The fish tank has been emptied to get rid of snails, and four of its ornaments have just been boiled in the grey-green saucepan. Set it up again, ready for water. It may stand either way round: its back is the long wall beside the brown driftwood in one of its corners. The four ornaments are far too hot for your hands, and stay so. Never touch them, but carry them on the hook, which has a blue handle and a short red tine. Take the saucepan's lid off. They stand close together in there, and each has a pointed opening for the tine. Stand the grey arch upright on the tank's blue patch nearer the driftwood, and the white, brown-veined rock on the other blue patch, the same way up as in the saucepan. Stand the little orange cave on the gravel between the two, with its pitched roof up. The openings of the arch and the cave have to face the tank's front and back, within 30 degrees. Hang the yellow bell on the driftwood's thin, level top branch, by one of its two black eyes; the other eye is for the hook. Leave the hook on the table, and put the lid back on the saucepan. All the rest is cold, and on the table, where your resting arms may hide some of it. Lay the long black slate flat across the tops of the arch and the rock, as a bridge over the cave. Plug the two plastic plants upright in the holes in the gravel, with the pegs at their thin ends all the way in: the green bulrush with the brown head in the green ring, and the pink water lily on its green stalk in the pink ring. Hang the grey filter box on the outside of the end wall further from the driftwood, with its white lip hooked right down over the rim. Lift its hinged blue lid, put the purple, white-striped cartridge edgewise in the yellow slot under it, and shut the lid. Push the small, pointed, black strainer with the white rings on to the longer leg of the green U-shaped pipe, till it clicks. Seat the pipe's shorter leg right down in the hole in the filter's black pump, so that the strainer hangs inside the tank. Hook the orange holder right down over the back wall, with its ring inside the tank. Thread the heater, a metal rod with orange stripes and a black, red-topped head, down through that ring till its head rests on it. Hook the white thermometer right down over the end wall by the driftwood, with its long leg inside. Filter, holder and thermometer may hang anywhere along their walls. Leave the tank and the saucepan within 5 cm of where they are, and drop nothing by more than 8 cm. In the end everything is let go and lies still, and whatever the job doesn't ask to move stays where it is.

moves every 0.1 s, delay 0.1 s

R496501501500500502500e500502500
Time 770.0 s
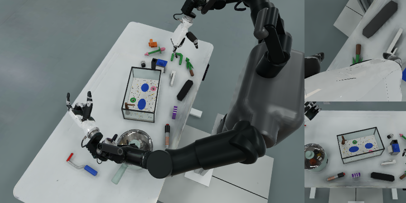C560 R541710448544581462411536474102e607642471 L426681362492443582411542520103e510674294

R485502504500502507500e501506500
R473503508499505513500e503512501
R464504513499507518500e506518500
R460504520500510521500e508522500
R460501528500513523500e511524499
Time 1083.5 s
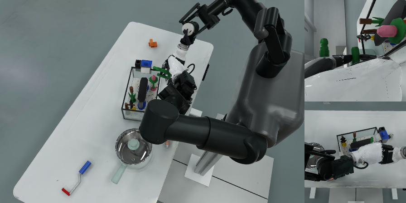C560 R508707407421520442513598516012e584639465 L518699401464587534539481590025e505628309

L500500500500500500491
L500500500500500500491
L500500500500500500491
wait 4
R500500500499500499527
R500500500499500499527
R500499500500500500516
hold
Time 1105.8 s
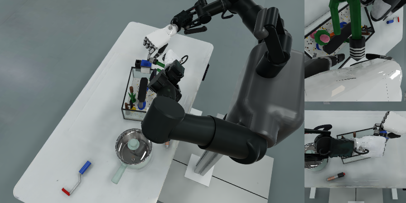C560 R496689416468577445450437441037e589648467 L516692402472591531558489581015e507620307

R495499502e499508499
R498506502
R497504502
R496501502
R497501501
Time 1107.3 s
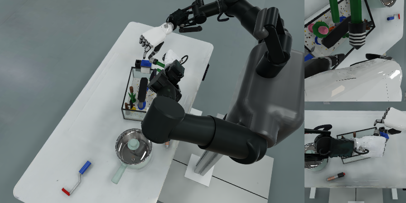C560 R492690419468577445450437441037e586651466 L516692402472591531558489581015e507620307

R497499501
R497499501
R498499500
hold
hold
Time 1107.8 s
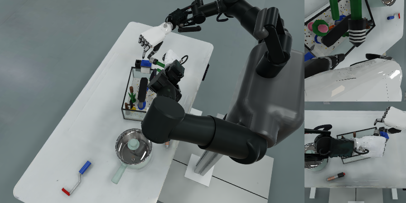C560 R491690419468577445450437441037e586651466 L516692402472591531558489581015e507620307

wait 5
R499501508499504499500e504501502
R497503531496514495500e515504506
R499510562492527489500e531506511
R508520590491536485500e544506514
R523527605493540482500e551502512
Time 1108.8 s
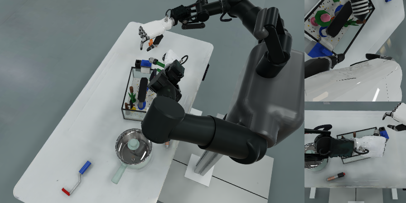C560 R489689436460576448432438462037e593652468 L516692402472591531558489581015e507620307

R538531607496540481500e552496509
R548529597499536482500e548491506
R547523576500528484500e538490502
R534515546501517489500e523492500
R517509518501507495500e510496500
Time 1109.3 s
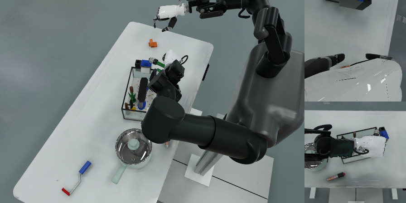C560 R507699480456584469410459515037e613650470 L516692402472591531558489581015e507621307

R506504504
R502501501
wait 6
L498499501503495494491
L495499501505491488491
L494498501507490485491
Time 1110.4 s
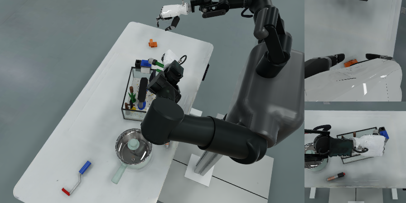C560 R510701483457586471410461518037e616649470 L515693402476592532553485583015e507622306

L493497501508489485491
L492498501507489485491
L493498501507490485491
L492498502508489485491
L491498502508489484491
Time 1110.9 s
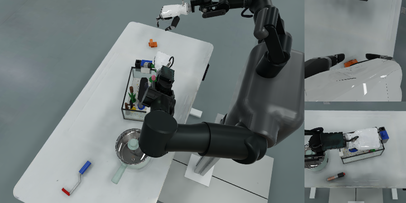C560 R510701483457586471410461518037e616649470 L512692403495592540529463588015e504629301

L491498503507490484491
L490498503507490485491
L491499503507490485491
L490499503507490484491
L489499504508490484491
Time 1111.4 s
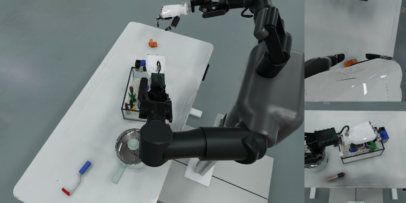C560 R510701483457586471410461518038e616649470 L507691404512585551500449586015e503637297

L489499505508490484491
L489500505507490484491
L490500505507491485491
L490500506507491484491
L490500506507491484491
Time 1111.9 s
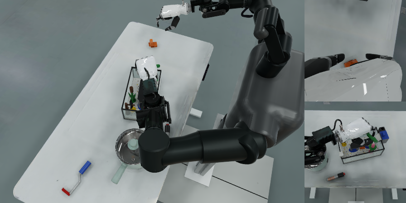C560 R510701483457586471410461518038e616649470 L501691407525573564469443576015e502646295

L489500507507491484491
L488500507507491483491
L488501508506491483491
L487501509506491484491
L487501510506491484491
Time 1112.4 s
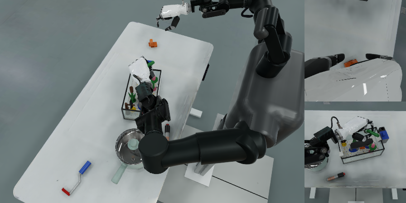C560 R510701483457586471410461518038e616649470 L495691410533557576441450563015e503654296

L487502510506491484491
L486503510506492483491e504521507
L485503511506492483491e505521509
L485505512505491483491
L486505513505491483491
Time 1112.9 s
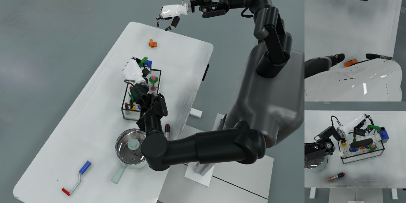C560 R510701483457586471410461518038e616649470 L486693415534539585419466548015e505663300

L485506514505491483491
L484507514504492483491
L486509514504492483491
L488509513504493486491
L492508511502495489491
